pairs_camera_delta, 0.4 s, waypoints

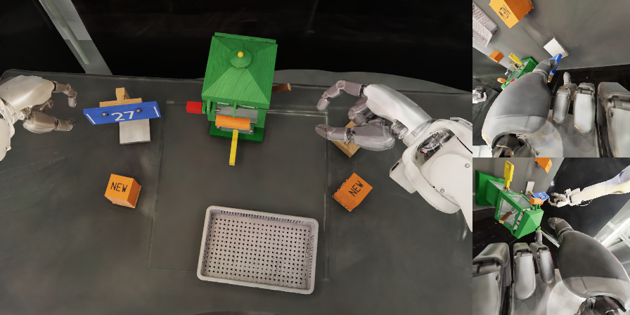R 142 -65 706, -82 12 56, -16 90 -41, 30, tips -48 -74 198, -46 -112 198, -25 -77 96, -5 -80 91, 13 -87 82. L -339 -91 882, 33 24 91, -13 -95 30, 29, tips -45 76 196, -44 113 195, -25 77 98, -4 79 93, 14 85 83. Camera 950, 0 -30 -95

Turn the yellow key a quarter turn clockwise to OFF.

R: position x=-39 y=-25 z=-16 rotation rx=-9.2 ry=-19.5 rz=+13.4 grip=+1 thumb thumb_x=+0 thumb_y=+0 thumb_z=+0 index index_x=+0 index_y=+1 index_z=+0 | L: grip=+3 thumb thumb_x=+0 thumb_y=+1 thumb_z=+0 index index_x=+0 index_y=-1 index_z=+0
